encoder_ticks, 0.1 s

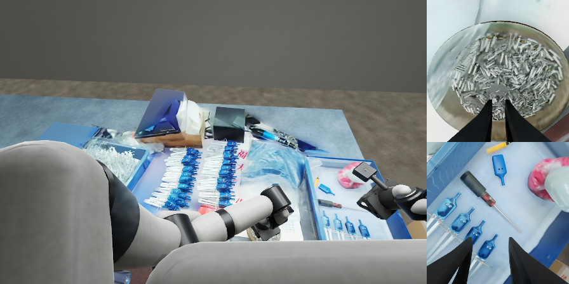R joints -11 87 -47 -111 45 19 0, 378 -383 151, 42 6 -90, 53 -83 19, 38. L joints -8 -3 -61 -69 -5 74 -11, 336 -68 18, -1 1 -100, -89 -45 0, 12. Torso joints 680. Base. Camera 63 58 763, 69 3 -73, 0 -100 -4
1923,3041,1511,783,2557,2265,2049,38,1962,2011,1355,1261,1993,2893,1918,12,680,0,0,2048

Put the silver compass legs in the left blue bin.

1923,3041,1511,783,2557,2265,2049,38,1960,2018,1349,1234,1994,2907,1918,14,680,0,0,2048
